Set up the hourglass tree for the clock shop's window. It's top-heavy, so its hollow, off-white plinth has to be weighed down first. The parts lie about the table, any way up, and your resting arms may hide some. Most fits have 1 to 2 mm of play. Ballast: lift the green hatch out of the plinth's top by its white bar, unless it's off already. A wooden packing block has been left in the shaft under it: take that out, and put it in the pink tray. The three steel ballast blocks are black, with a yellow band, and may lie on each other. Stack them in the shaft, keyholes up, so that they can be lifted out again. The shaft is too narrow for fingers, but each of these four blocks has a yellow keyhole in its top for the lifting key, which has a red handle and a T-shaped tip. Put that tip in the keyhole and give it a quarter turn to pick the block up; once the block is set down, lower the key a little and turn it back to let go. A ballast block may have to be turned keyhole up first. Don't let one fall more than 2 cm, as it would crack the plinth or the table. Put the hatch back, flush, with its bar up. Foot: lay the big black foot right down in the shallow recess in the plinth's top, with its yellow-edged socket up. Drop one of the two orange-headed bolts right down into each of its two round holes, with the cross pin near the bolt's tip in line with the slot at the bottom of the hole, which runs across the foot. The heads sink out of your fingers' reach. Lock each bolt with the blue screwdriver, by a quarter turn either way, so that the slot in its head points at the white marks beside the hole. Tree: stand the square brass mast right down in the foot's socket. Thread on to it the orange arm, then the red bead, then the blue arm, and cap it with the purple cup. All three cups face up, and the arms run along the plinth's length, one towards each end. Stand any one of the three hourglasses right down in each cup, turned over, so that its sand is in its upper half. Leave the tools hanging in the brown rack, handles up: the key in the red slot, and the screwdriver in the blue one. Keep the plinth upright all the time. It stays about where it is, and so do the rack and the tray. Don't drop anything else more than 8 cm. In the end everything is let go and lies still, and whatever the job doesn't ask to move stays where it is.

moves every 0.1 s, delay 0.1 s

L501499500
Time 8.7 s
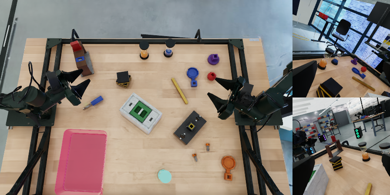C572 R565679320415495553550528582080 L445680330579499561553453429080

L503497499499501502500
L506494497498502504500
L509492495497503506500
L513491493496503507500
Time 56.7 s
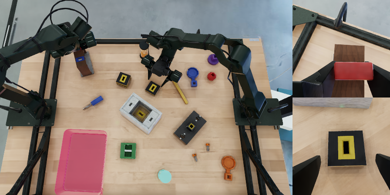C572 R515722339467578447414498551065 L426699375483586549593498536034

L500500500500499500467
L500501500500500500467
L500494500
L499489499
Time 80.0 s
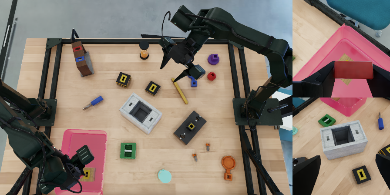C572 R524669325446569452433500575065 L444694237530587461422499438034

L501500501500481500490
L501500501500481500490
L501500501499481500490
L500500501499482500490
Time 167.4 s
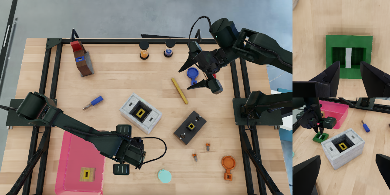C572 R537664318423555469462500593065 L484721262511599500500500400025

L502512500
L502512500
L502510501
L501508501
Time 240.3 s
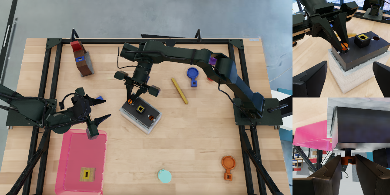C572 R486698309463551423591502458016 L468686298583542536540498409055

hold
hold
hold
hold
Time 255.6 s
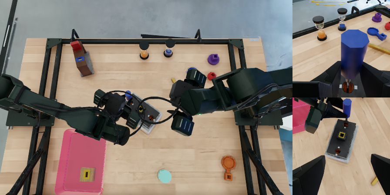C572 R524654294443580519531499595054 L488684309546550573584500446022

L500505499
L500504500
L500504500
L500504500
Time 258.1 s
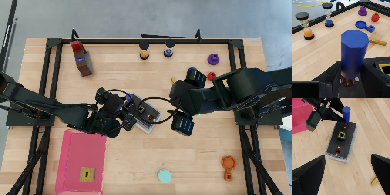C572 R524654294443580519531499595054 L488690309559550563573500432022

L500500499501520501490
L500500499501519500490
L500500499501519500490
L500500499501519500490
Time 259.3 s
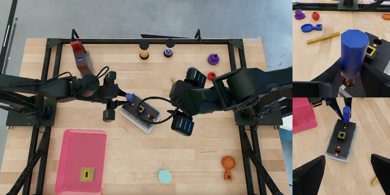C572 R524654294443580519531499595054 L487690309586551500500500400022

L500500499501519500490
L500499499501519500490
L499501499501519501490
L500500499501519501490
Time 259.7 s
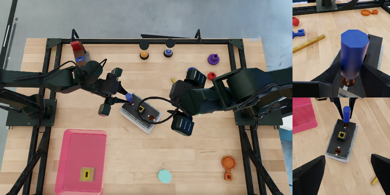C572 R524654294443580519531499595054 L487690309583551478475499403022

L499500499500519500490
L499500499500519500490
L499500499501519500490
L500500500501519501490
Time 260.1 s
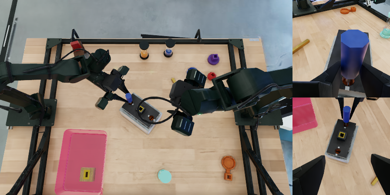C572 R524654294443580519531499595054 L487690309574551457450499413022

L499501500500519501490
L499500499500512500490
L500500499500504500490
L501498500500499500490
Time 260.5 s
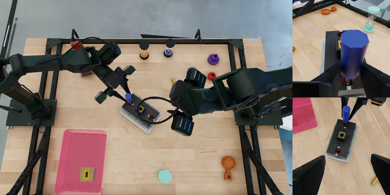C572 R524654294443580519531499595054 L486690310564551443433499425022

L501496500500497500490
L500496500500496500490
L499496499499497500490
L499493500
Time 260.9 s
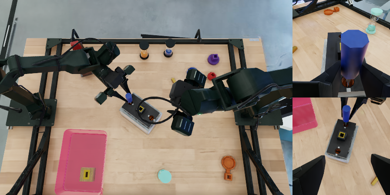C572 R524654294443580519531499595054 L487689309566551445436499423022

L500489500
L500487500
L500487499
L500492499
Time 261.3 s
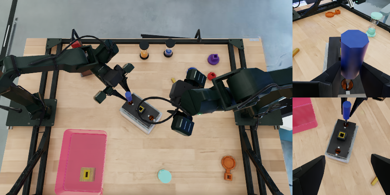C572 R524654294443580519531499595054 L487685309566551445437498422022

L500497500
hold
hold
hold
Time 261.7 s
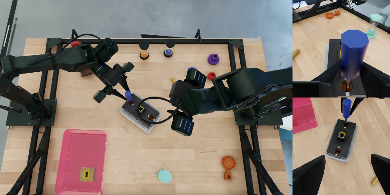C572 R524654294443580519531499595054 L487684309566551445437498422022

hold
R500503500500498499500
R500509501500494499500
R501517502500489498500
R503523503500483498500
R505526503500481499500
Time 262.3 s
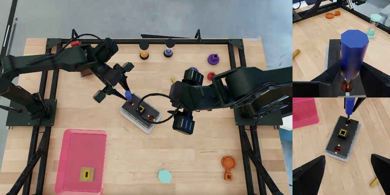C572 R524659295443581513521499598054 L487684309566551445437498422022

R506528502500480501500
R506526502500481502500
R506521502500484502500
R504512501500490502500
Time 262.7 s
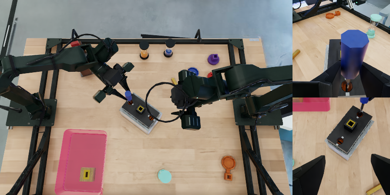C572 R527669296441581498495499600054 L487684309566551445437498422022

R502504500500496501500
hold
hold
hold
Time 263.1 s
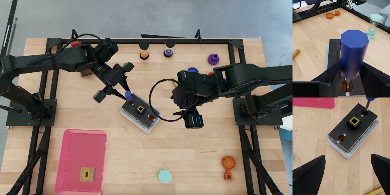C572 R528672297440580494489499599054 L487684309566551445437498422022

hold
L500500499500499501490
L502501498501497503490
L504501497502494505490
L505500496502490508490
L506498496501487509490
L506497496501484509490
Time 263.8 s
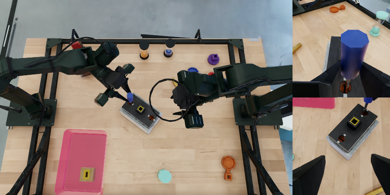C572 R528671297440580494489499599054 L488684308566557451443496418022

L506495496501481508490
L506492496501479507490
L505489496500477506490
L504485497499476503490
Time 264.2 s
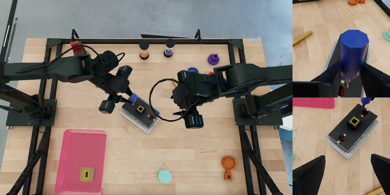C572 R528671297440580494489499599054 L491682306569566470466493406022

L503483497498476501490
L501481499497476499490
L500480499497477497490
L498480499497479496490
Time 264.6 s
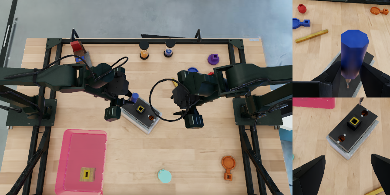C572 R528671297440580494489499599054 L492675304574567495501491400022

L498481499497482495490
L497483500497485494490
L497487500497489495490
L498492500498493497490
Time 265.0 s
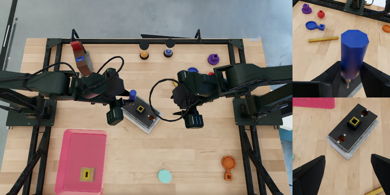C572 R528671297440580494489499599054 L492668303578562510524487404022

L499497501499497499490
hold
hold
hold
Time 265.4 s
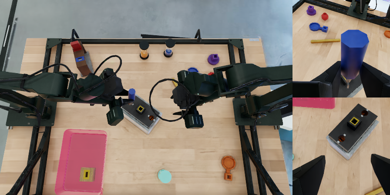C572 R528671297440580494489499599054 L491667303578561513528485405022

hold
L502501500500498501490
L507505500500494503490
L512511500499489505490
L516515500499483506490
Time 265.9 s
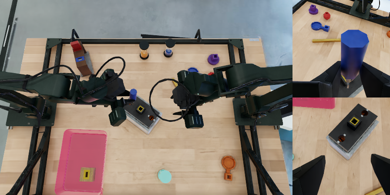C572 R528671297440580494489499599054 L493667303577562516530486406022

L519518498501479505490
L521519495503477504490
L521520493506477503490
L520518489508478500490
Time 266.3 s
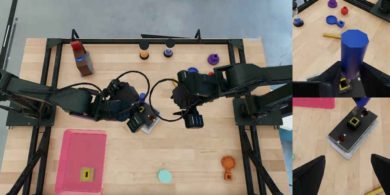C572 R528671297440580494489499599054 L501675301564566539558492419022

L518516487510480497490
L515513485510483494490
L512511485509487493490
L508508487508491494490
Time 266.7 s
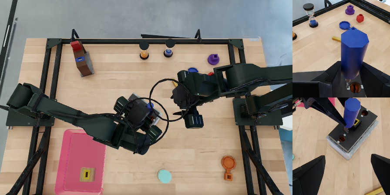C572 R528671297440580494489499599054 L508682296553556563577499436022

L505504492505495496490
L502502497502498499490
hold
hold
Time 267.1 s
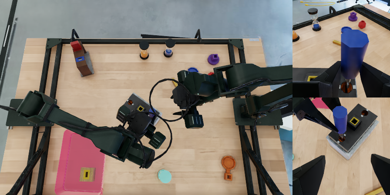C572 R528671297440580494489499599054 L510684293552550569580499441022

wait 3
L500502500
L500504500
L500506500
L500506500501501500490
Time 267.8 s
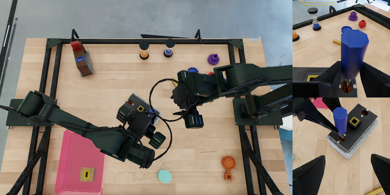C572 R528671297440580494489499599054 L510685293552550569580499441022

L500504500
L500504501
L499504501
L500504501
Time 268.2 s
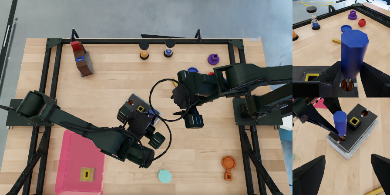C572 R528671297440580494489499599054 L510687293552550569580500440022

L500503500
L500502500
L500505500
L500505500
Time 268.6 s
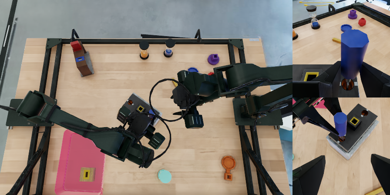C572 R528671297440580494489499599054 L510688293552550569580500440022

L499504501
L500503501
L500503501
L500503500
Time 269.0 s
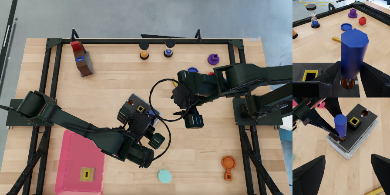C572 R528671297440580494489499599054 L510689293552550569580500440022

L500504500
L500503500
L500504500
L499503500
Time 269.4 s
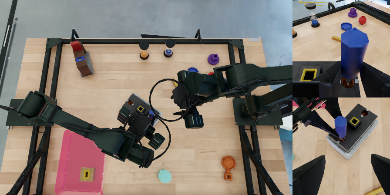C572 R528671297440580494489499599054 L510690293552550569580500440022

hold
hold
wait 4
L501500500500507500490
L501500500500514500490
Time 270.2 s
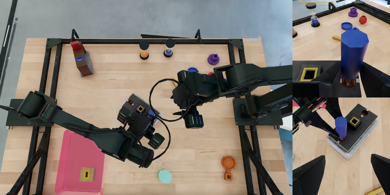C572 R528671297440580494489499599054 L510691293553550569579499439022

L501500500501518500490
L501500499501519500490
L501500499501519500490
L501500499501518500490
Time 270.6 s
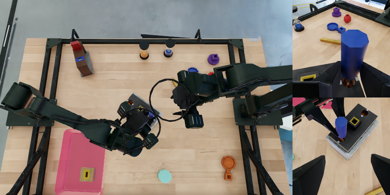C572 R528671297440580494489499599054 L510691293568550554563499422022

L500499499501518500490
L500500499500518500490
L500500499500518500490
L501499499501519500490
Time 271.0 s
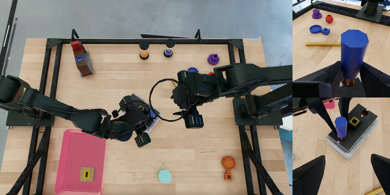C572 R528671297440580494489499599054 L509691293579550535541499409022

L500500499501519500490
L500499499501519500490
L500500499501518500490
L501500499501518500490
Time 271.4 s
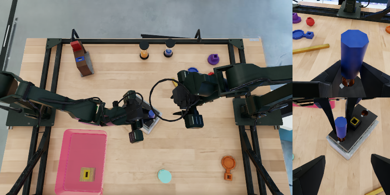C572 R528671297440580494489499599054 L509691293585551514517499401022

L500500500502518500490
L500499499501519500490
L500499499501519500490
L500500499501519500490
